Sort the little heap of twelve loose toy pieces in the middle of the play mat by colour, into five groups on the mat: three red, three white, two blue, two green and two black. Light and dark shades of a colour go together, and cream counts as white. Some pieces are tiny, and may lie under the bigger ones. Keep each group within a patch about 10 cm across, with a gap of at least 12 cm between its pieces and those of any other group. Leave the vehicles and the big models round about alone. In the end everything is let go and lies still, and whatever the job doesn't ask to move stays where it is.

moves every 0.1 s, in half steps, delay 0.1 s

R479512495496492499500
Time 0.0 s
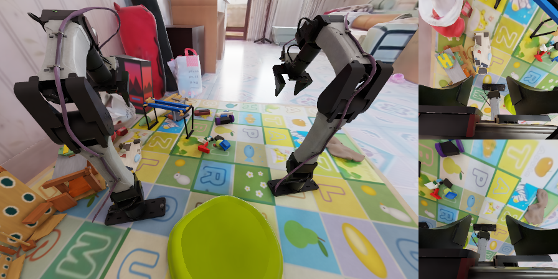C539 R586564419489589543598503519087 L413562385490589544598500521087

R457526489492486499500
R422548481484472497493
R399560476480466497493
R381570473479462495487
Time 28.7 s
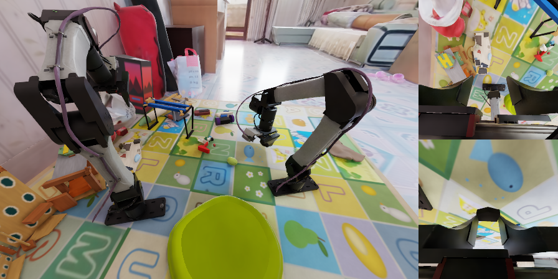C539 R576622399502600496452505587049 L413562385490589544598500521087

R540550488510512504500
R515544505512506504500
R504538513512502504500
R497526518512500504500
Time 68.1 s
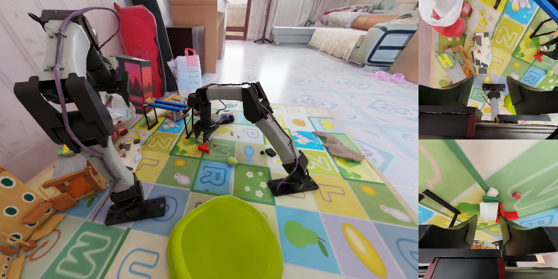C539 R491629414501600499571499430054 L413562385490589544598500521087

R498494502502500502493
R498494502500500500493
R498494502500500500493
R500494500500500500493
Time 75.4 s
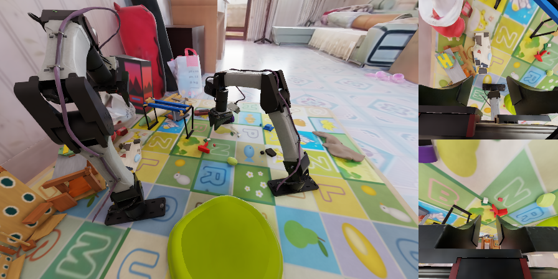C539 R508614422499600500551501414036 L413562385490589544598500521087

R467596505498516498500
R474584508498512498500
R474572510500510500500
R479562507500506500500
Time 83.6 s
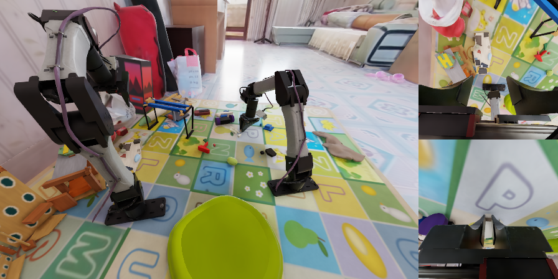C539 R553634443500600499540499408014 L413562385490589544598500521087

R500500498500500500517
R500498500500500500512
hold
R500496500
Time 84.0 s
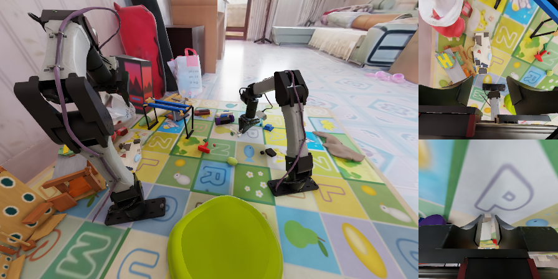C539 R553635443500600498540499409031 L413562385490589544598500521087

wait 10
R500472500 L521510507495516503500
R500448500 L542522517493532505500
R502404498500486502500 L574540528486558510500
R505366497501470504500 L589554537482574513500
R522340477499444504516 L598560546481586517488
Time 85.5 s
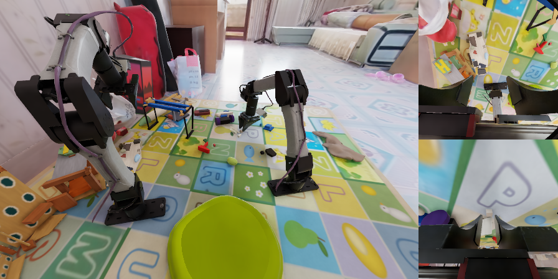C539 R553629445500600499543499410031 L422565387497591541600502502087

R542328452495424505516 L595566552483588520488
R564330427503412507524 L595568552482590521485
R577334413511406508515 L593568551484592524492
R580344403525404508523 L593566551486594524488
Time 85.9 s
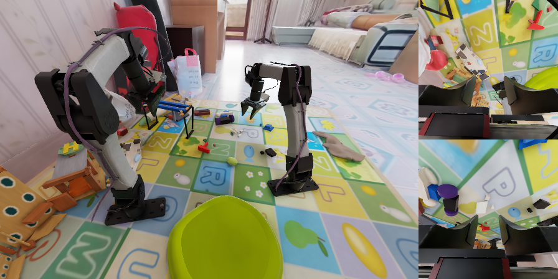C539 R559607444499600504570503429056 L441575393508595530589507456070

R578352407537404508514 L593566551488594524492
R573372412540406502521 L595562554490594525488
R569386426541410496513 L596556556490596523492
R558406438538420492508 L598550558493596521488
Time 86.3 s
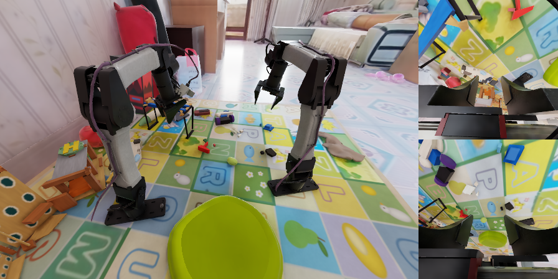C539 R572583431493597521593514465083 L458586400510598516557507418056

R553422446534426487500 L596550556493598519492
R544436452530438487500 L595552550489598520483
R537440459529444486500 L594554545487600520487
R525450468522456487500 L587564536484600522492
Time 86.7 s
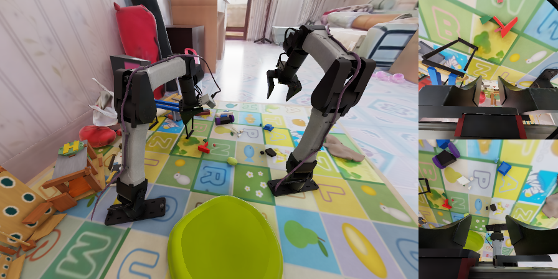C539 R582571424491593536600510498086 L477595410509599509510508401037

R519458473520462491500 L581572525482602521500
R509468483515472494500 L566582517487600520500
R506472489514480498500 L557588513491596517500
R499476492512486502500 L539590510494588513500
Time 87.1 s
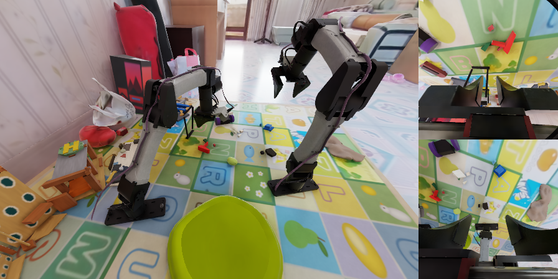C539 R586567420492591540599503515086 L493606416505600502462504408034

R495478493510490504500 L532596515496582512500
R493480495509494506500 L522598514498570510500
R490482496509494506500 L516592513499562508500
R490480496509496506500 L511574508499548506500
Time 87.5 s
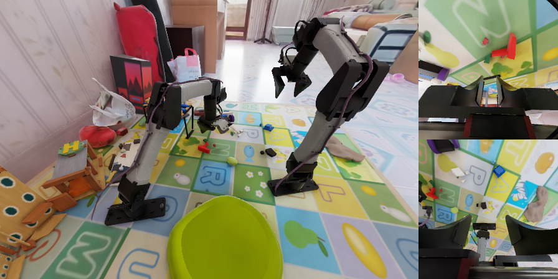C539 R587567420492591540598501518086 L497618417502600499431501428034

R490480496509496506500 L509554509501538504500
R492482499509496506500 L505542505499526504500
R494486501508498503500 L500536500499518506500
R497492504 L497528495497512506500
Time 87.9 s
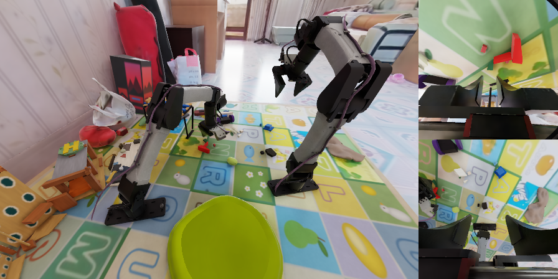C539 R586565419489590542598503519086 L499624418502600501420502440034

R499496506 L493526493497508508500
R501498506 L493520491495506507500
R501498506 L493518491495504507500
R501498506 L492518489495504507500
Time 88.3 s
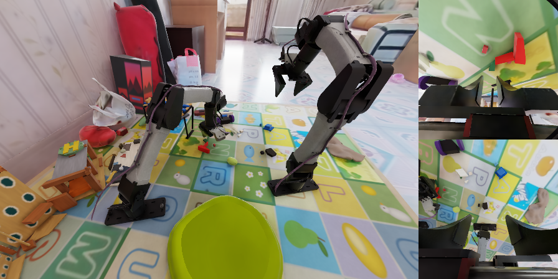C539 R586564418489590542598503520086 L500625419503600501418503442034

R501498506 L492518489495504507500
R501498506 L492518489495502507500
R501498506 L493516491495502507500
R501498506 L495514493495500505500
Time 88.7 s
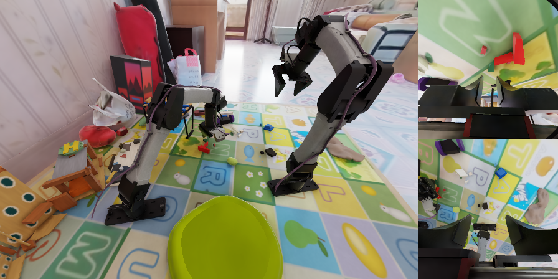C539 R586564418489590543598503520086 L499625418501600501418502443034

R501500504 L495510493495500503500
L495504495
L495498495
L495498495
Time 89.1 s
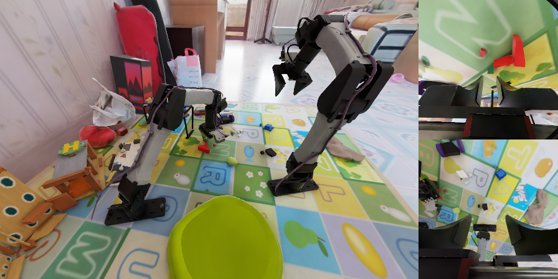C539 R586564419489589544598503520086 L499627418500600500417500444034

L497498495
L497498495
L497498495
L496498497
L498498498
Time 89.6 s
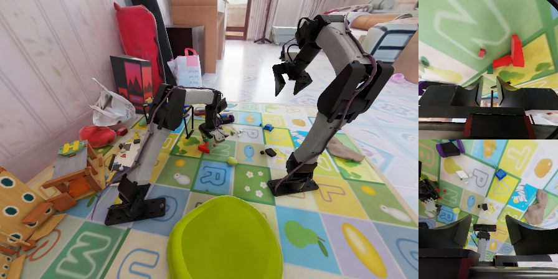C539 R586564419489589544598503520086 L499627418500600499417499444034

hold
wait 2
L497510506
L494522509
L496532510
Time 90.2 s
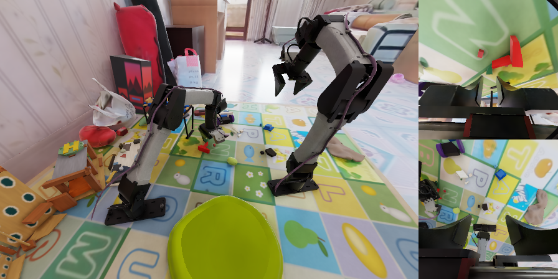C539 R586564419489589544598503520086 L498628417499600498417498444034

L502536514
L507534519505500497500
L508530524507500495500
L508524524507500495500
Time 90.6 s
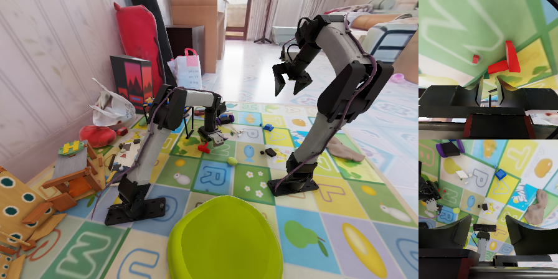C539 R586564419489589544598503520086 L497631416497600496417496445034

L509518522507500495500
L508514524507498495500
L507512521507498495500
L507512521507498497500
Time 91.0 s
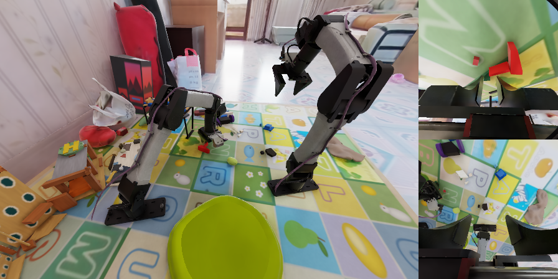C539 R586564419489589544598503520087 L497633416498600497417496445034

L507512519505498497500
L505510517
L504504515
L504500515
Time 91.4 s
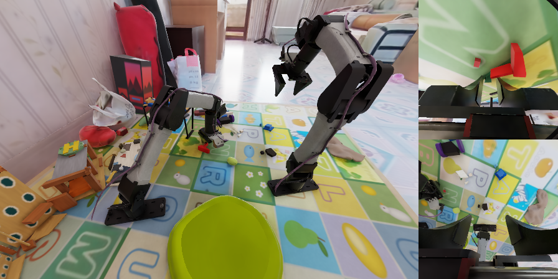C539 R586564419489589544598503520087 L498634417498600497417497445033

L504500513
L504500513
L502500511
L503500507502500498495
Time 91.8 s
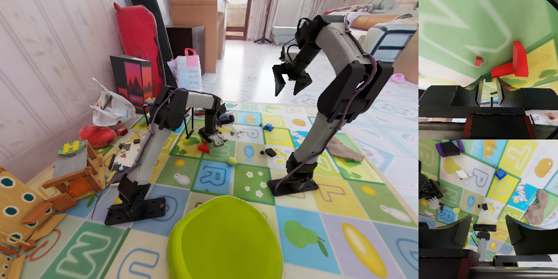C539 R586564419489589544598503520087 L498634418499600498417498444033

L502500502502500498495
L500500498500500500493
L499500496500500500493
L497498493498500502493
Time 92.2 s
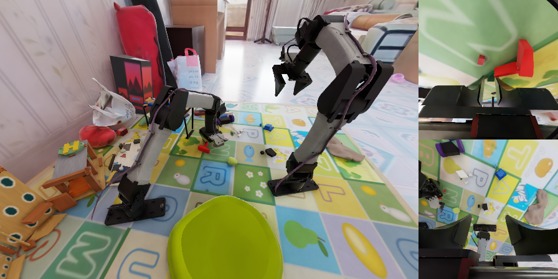C539 R586564419489589544598503520087 L499634419500600500417500444026

L497498493498500502493
L497498493498500502493
L497500493498500502493
L497498493498500502493
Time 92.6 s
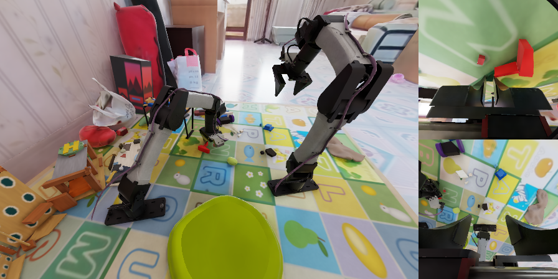C539 R586564419489589544598503520087 L499634419500600500417500444018

L497500493498500502495
L499500494498500502495
L499500494498502502506
L499500496
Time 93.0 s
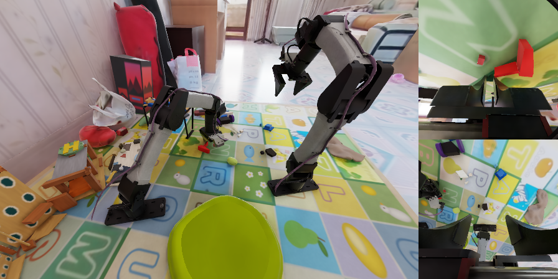C539 R586564419489589544598503520087 L499634419500600500417500444018

L499498496
L499500496
L499474496
L499448496
L518416477
L539396458
L566412415
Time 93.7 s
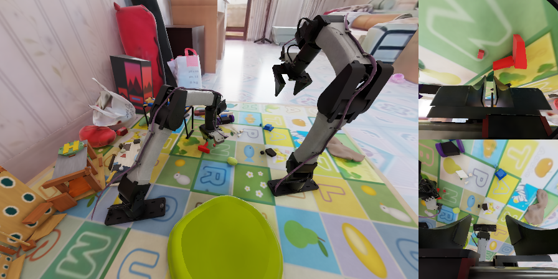C539 R586564419489589544598503520087 L499629418498600498417498444018

L594426383
L607440365505496495500
L607446365507492493500
L598456370507488493500
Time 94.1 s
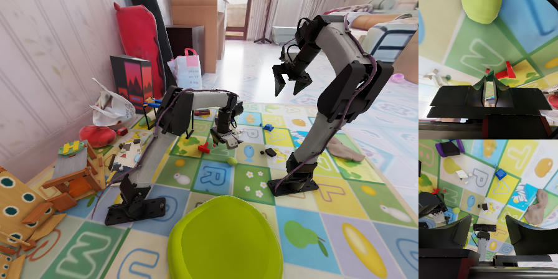C539 R586564419489589544598503520087 L514623401496600497414495449018

L595462375505486493500
L590470383505486493500
L590476391505486493500
L581502412505488493500
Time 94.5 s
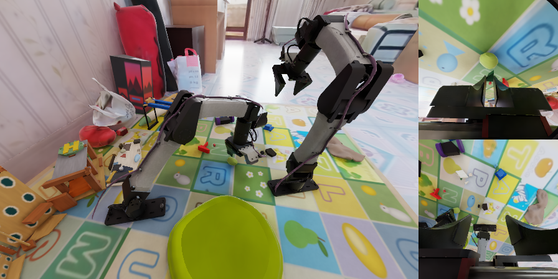C539 R586564419489589544598503520087 L530621379497600498414496449018

L567530426503488496500
L538556455500488498500
L527564482503490494500
L522556502504490490500
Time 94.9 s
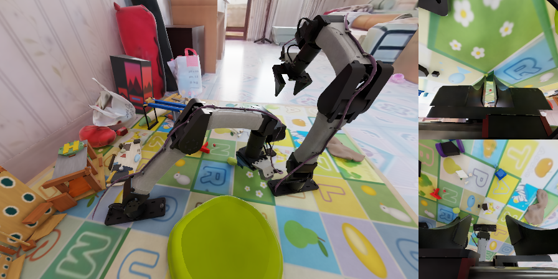C539 R586564419489589544598503520087 L538625366495600498415494448018

L523552506504492490500
L527536508504494488500
L525530508504496488500
L519520505504498490500
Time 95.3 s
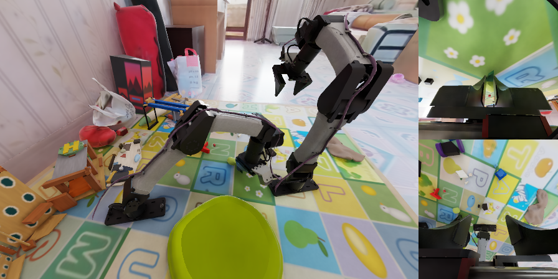C539 R586564419489589544598503520087 L539632366495600498416495445018

L517514505504498490500
L517510505504498490500
L517508505503498492500
L517506505503498492500
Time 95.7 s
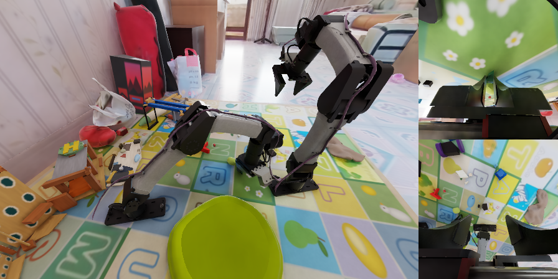C539 R586564419489589544598503520087 L539633366495600498416495445018

L517504505503498492500
L515504505503498492500
L510504502
L504504501500498498514
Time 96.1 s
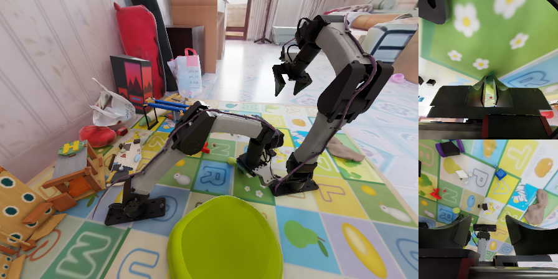C539 R586564419489589544598503520087 L540634367498600500417498445018

L502500500500498498514
L500498500500500500510
hold
hold
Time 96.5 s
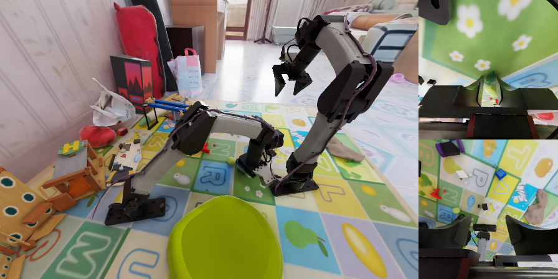C539 R586564419489589544598503520087 L541634367499600500417499444031

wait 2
L498476500
L498454500
L498430502500480500500
L495412503500460500500
L482424511498434502511
L461448516495414507511
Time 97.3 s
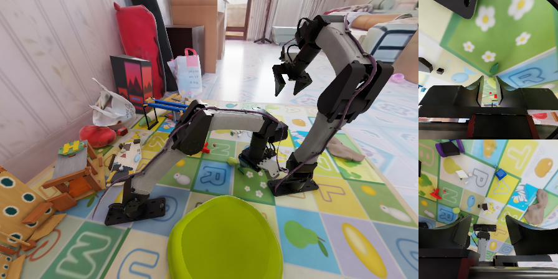C539 R586564419489589544598503520087 L544624368504600502423504437033

L443478527492400511516
L436490532492392511510
L442494535493390507515
L450494535495390503510
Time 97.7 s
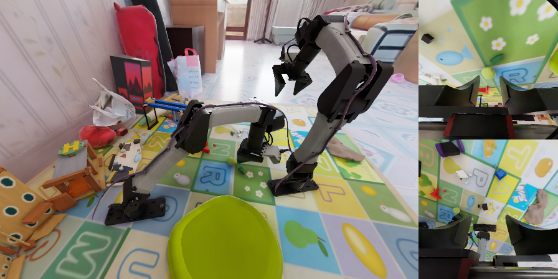C539 R586564419489589544598503520087 L539621373502600501459502409052

L458502532495394503506
L463510529495396503500
L475516516495418503500
L485516508497440504500
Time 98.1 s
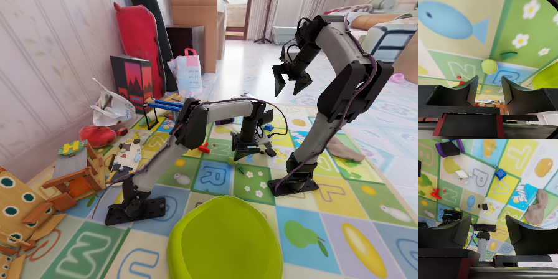C539 R586564419489589544598503520087 L532622380500600501509501400060

L494510499498464502500
L499508496498480502500
L498508498498490502500
L498508500498494502500
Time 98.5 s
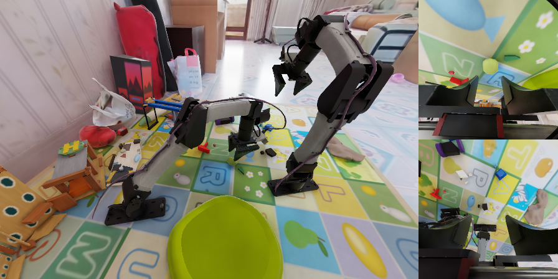C539 R586564419489589544598503520087 L531622380500600500528500404060

L496508501
L498508502
L498506502
L498504502
